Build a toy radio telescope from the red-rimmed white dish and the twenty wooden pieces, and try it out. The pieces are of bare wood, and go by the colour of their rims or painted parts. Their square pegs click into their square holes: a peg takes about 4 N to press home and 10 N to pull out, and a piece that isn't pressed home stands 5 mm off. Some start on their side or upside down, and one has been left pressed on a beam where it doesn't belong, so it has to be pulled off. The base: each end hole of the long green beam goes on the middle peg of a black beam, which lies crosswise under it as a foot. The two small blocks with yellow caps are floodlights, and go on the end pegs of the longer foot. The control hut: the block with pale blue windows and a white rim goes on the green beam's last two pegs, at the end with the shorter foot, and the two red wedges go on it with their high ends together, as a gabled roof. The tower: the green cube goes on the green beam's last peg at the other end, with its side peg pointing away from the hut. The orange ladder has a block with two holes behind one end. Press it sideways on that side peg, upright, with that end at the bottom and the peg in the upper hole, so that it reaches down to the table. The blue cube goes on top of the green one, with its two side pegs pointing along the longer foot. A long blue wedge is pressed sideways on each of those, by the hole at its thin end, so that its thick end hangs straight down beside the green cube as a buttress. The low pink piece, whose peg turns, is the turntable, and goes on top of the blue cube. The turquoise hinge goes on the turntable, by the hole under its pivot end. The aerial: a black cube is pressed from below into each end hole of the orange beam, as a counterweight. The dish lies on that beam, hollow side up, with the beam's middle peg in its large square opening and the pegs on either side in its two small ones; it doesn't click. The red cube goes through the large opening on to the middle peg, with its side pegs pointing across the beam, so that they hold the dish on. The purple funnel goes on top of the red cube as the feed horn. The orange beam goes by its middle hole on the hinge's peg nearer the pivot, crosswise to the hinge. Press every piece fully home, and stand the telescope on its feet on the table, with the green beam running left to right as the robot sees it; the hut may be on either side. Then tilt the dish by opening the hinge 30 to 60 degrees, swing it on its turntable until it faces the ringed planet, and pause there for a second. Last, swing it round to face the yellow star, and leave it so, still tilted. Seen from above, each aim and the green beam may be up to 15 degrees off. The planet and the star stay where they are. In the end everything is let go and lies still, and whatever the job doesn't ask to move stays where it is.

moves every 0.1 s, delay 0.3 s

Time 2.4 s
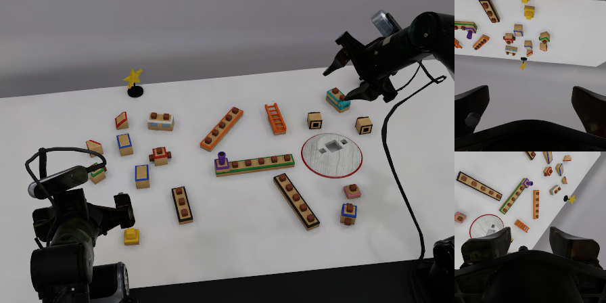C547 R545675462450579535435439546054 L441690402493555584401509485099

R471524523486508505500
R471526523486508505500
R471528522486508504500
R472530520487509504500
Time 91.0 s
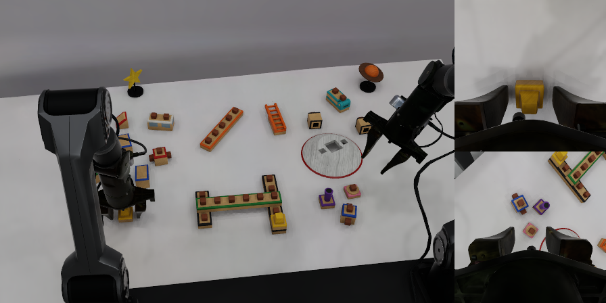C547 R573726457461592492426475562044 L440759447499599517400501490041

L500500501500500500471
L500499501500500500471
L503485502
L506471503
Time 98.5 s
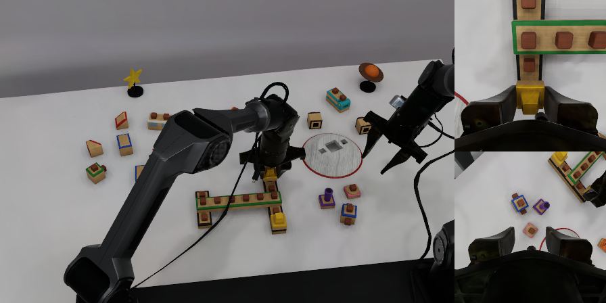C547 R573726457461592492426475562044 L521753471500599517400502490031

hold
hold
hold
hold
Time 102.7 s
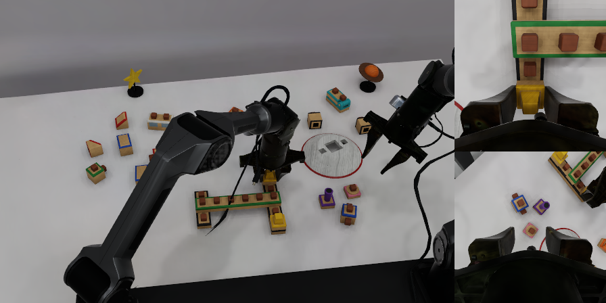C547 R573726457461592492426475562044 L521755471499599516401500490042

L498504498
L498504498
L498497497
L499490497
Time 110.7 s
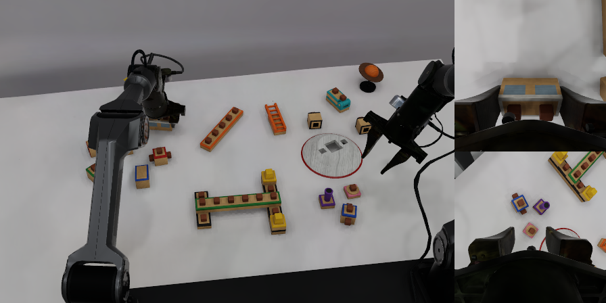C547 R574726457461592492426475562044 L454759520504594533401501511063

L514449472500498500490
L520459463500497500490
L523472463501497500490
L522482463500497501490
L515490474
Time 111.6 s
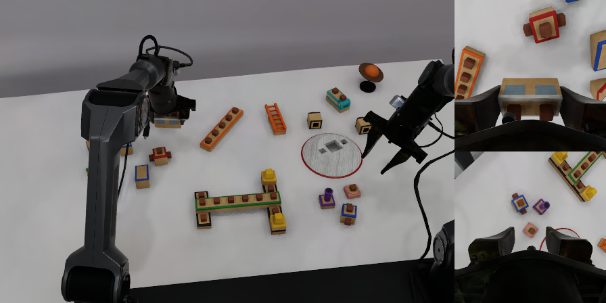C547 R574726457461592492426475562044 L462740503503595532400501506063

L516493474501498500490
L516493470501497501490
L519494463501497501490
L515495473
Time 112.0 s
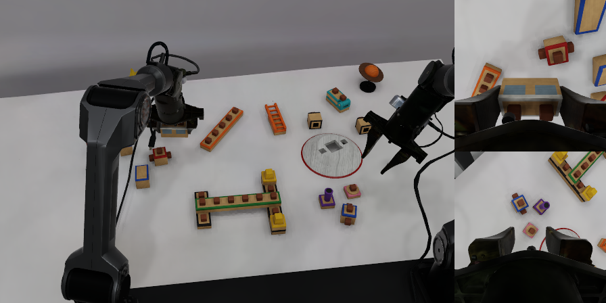C547 R574726457461592492426475562044 L467738493502595533400502502063

L515495473501498500490
L516495469501497500490
L519495462500497500490
L514497472
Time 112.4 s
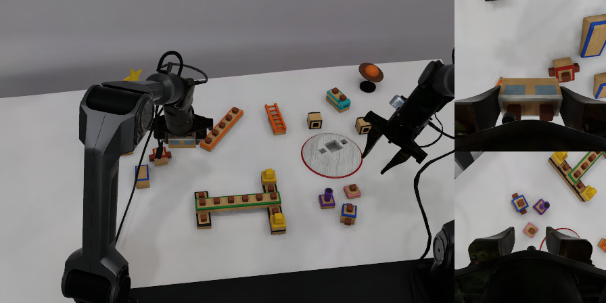C547 R574726457461592492426475562044 L472737483501594533400501499063

L514498472501498500490
L515500469501497500490
L519501462501497501490
L514501472
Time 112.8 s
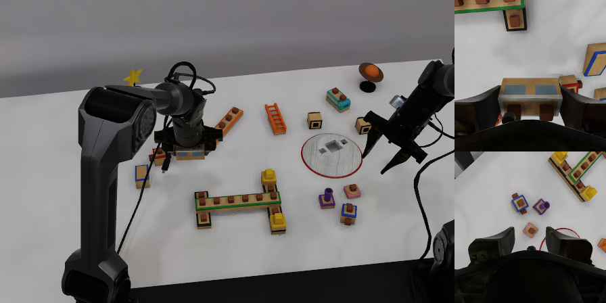C547 R574726457461592492426475562044 L477736472500595533400501496063

L513504473500498501490
L513507473500498500490
L514508471500497500490
L512508474
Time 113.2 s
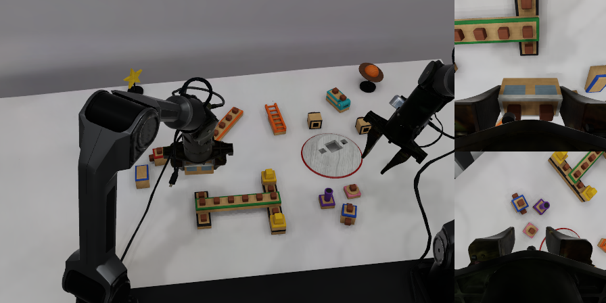C547 R574726457461592492426475562044 L482736462498594533400501493063

L508504483
L504507491
L502510495
L501512496
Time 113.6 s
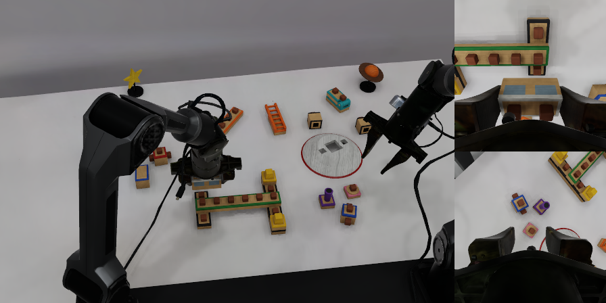C547 R574726457461592492426475562044 L486739454498595532400501490063

L500514495
L499514495
L500513495
L500512495
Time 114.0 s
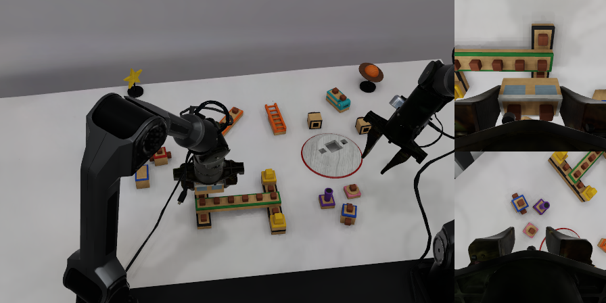C547 R574726457461592492426475562044 L487741453498594534401502490063

L500512495
L499510496
L499507496
L499505496
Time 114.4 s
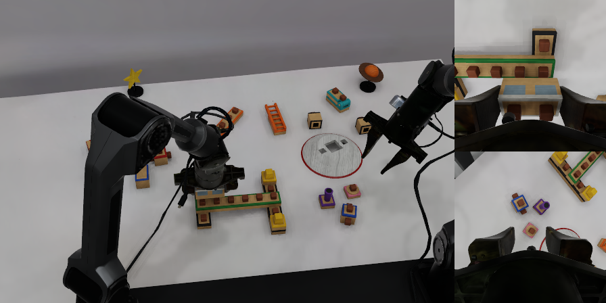C547 R574726457461592492426475562044 L487744453499594534401502490063

L498504496
L498504496
L498504496
L499503497
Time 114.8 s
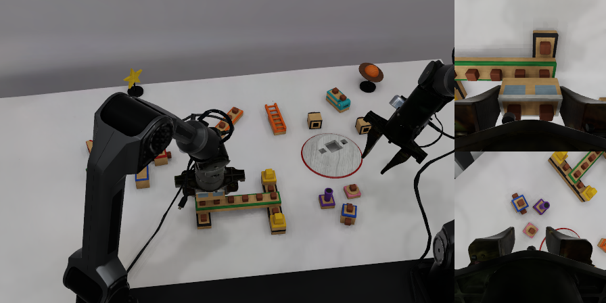C547 R574726457461592492426475562044 L488745453499594534401502490063

L499502498
hold
hold
hold
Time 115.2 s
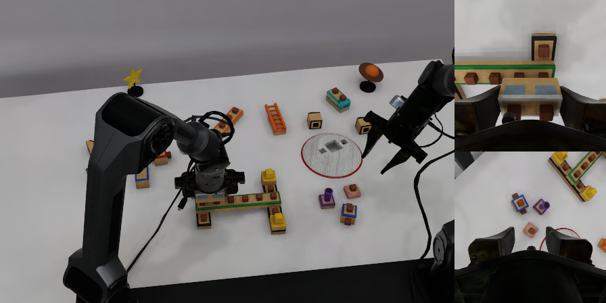C547 R574726457461592492426475562044 L487746452498594534400501491063

L499503500
L498506499
L499505499
L500503500
L501502501
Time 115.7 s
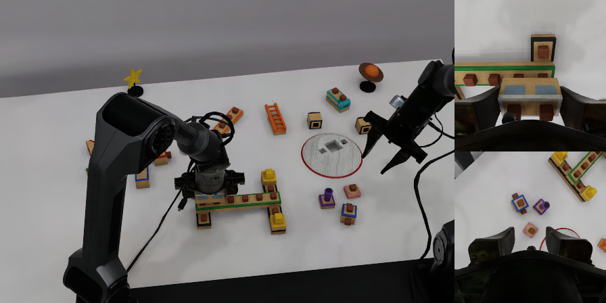C547 R574726457461592492426475562044 L487747452497594533400500490063

L502502501
L501502501
L501502500
L500503499
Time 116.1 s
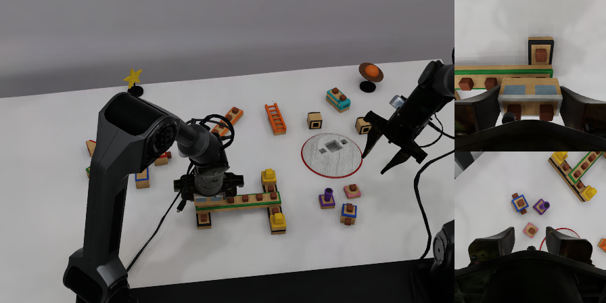C547 R574726457461592492426475562044 L487748451497594533400500490063

L500504499
L500504499
L499503498
L499502499
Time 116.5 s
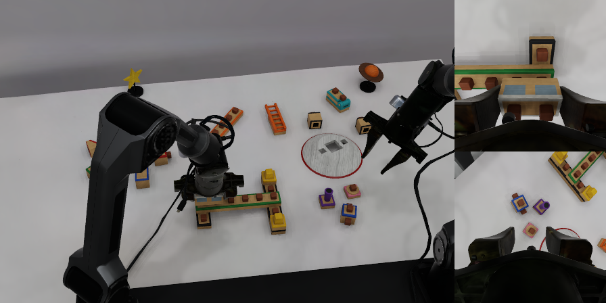C547 R574726457461592492426475562044 L487748452498594534400501490063

L499501499
hold
hold
hold
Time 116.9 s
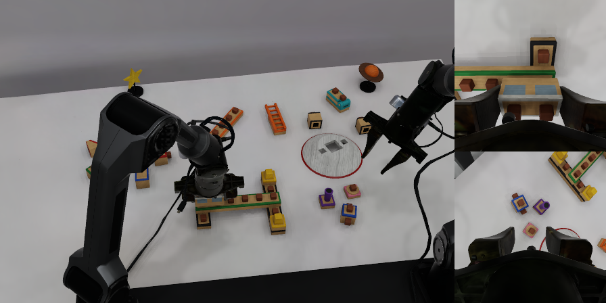C547 R574726457461592492426475562044 L487749451498594534400501490063

L500503500
L501505502
L496517495497498502490
L490526488494498504490
L487531484492496506490
L484534480491494507490
L484531481491498507490
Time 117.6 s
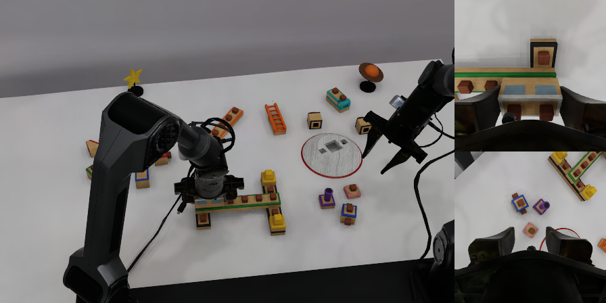C547 R574726457461592492426475562044 L487751451497594533400500490063

L486527484492502505490
L492517491496501503490
L498506498499499501490
L502499502500499499490
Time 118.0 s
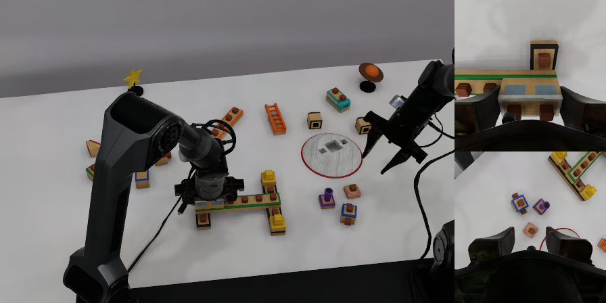C547 R574726457461592492426475562044 L487751451497594533401500490063

L503495503501500499490
L502496503
L501497503
L501497503
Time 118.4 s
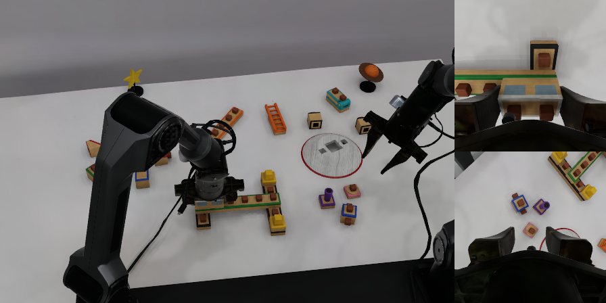C547 R574726457461592492426475562044 L487751451497594533401500490063

L501497503
L501497503
L501497503
L501497503
L501497503
L502497502
L502498502
L502498502
L502498502
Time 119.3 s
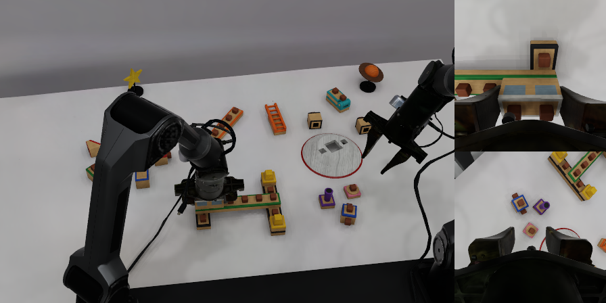C547 R574726457461592492426475562044 L487751451497594533401500490063

L501498502
L501498502
L501498501
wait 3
L500499501500500500514
L500499501500500500508
L500500500500500500506
L499502499
L498503498
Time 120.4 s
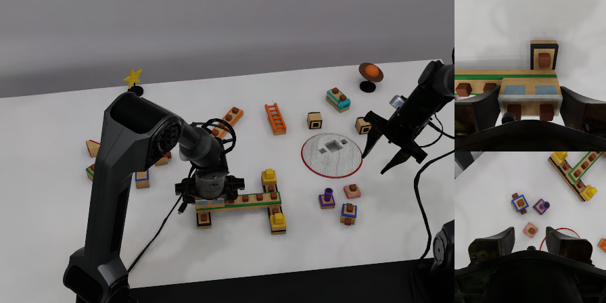C547 R574726457461592492426475562044 L488750452498594534401502490071

L498503498
L498496497
L498489496
L497477496
L496468496
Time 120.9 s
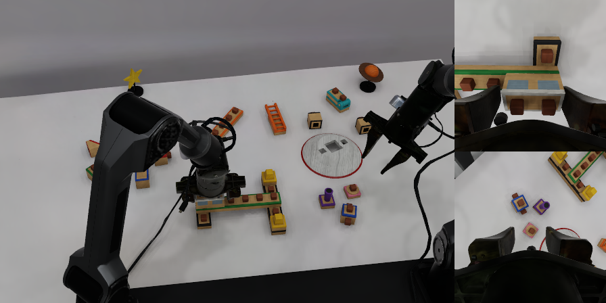C547 R574726457461592492426475562044 L488749452498594534401502490071

L488470508
L480475519500499501500
L475481525
L472487528
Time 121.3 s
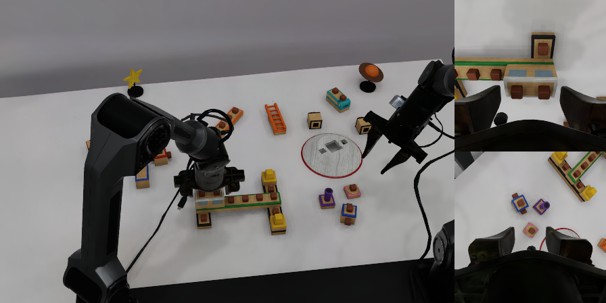C547 R574726457461592492426475562044 L487741452498594534401502490071

L472491531500499501500
L472494533
L480498522
L480501521499499501500
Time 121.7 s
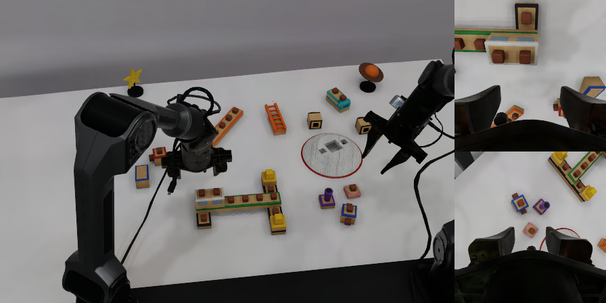C547 R574726457461592492426475562044 L479736461498594535401502488071

L478503524
L474503530499498501500
L480503521
L480503521
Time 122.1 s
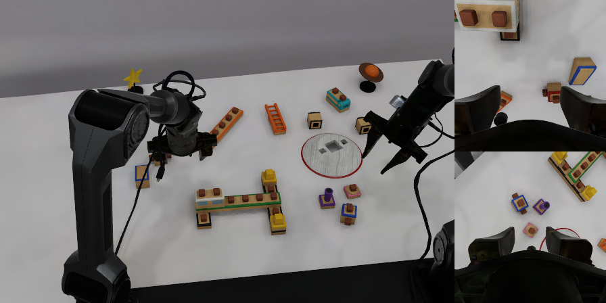C547 R574726457461592492426475562044 L471735470497594535401502486071

L478504524
L474505530499499501500
L480504521
L480505521
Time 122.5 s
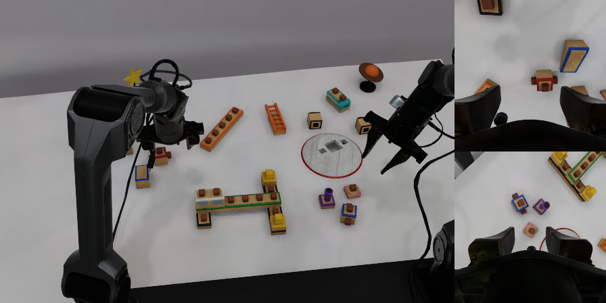C547 R574726457461592492426475562044 L464735479496594535401501485071

L479505524
L474505531499499501500
L480505521
L480506521
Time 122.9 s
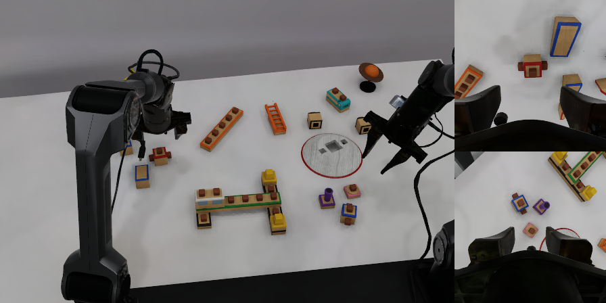C547 R574726457461592492426475562044 L457736487495594535401501483071

L479507524499499500500
L475507530
L481506521
L480507521499499500500
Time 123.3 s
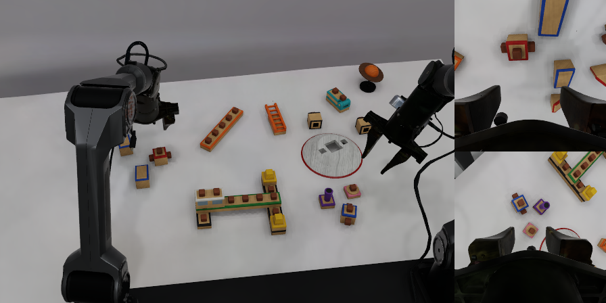C547 R574726457461592492426475562044 L449737496494594534402501482071

L479509524
L475511529499499500500
L482509520
L482510518499498500500
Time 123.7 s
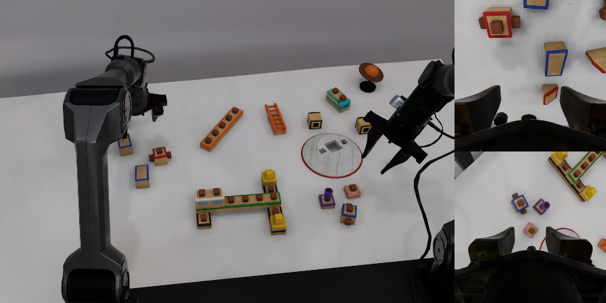C547 R574726457461592492426475562044 L442739505494594535402501480071

L483511519
L484512521
L484511517
L488509511
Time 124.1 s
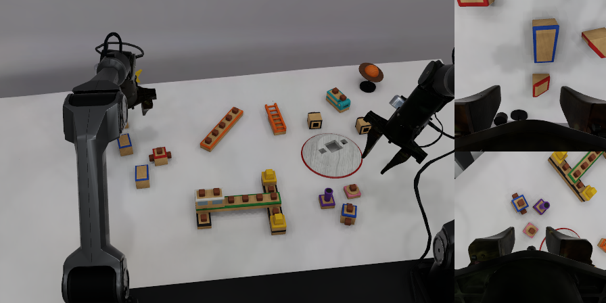C547 R574726457461592492426475562044 L435742512493594535402501478071

L492509508499499500500
L495510506
L497510505
L497510504
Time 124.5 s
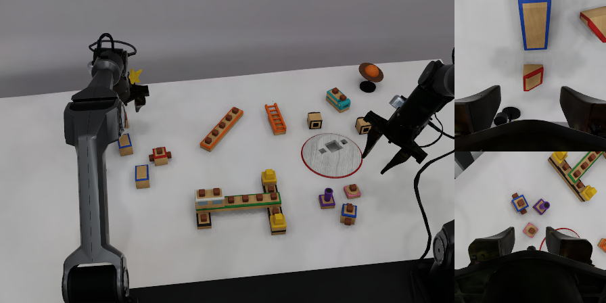C547 R574726457461592492426475562044 L430745517493594534403501477071

L497509504
L496508504
L496508504
L497507503
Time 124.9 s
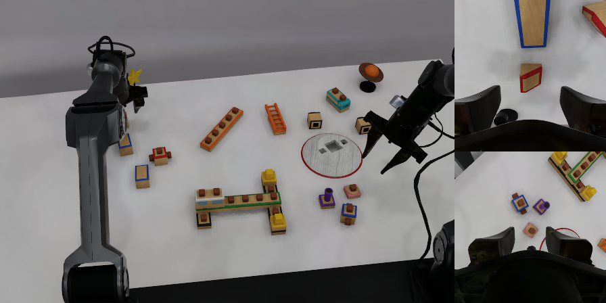C547 R574726457461592492426475562044 L429748519493594534403501477071

L499505502
L500503500
hold
hold
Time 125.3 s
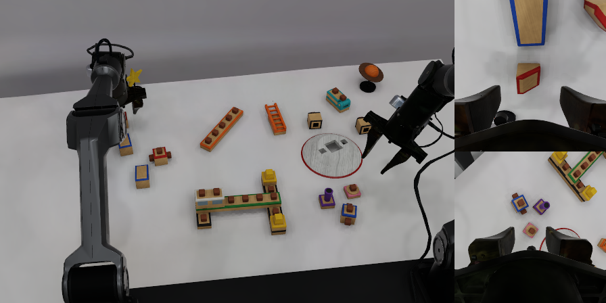C547 R574726457461592492426475562044 L428750520493594534403501477071

hold
L501503501499500500483
L501505502499500500483
L500510502500500500491
